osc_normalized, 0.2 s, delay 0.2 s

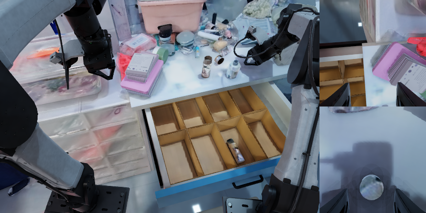R 565 -279 22, 37 33 -87, 66 -75 0, 47. L 302 204 194, 15 -1 -99, 94 32 14, 48. Camera -89 2 567, 59 9 -80, 10 -99 -5

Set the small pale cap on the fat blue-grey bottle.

[-0.002, -0.003, -0.002, 0.000, 0.000, 0.000, 0.07, 0.000, 0.000, 0.000, 0.000, 0.000, 0.000, 0.01]
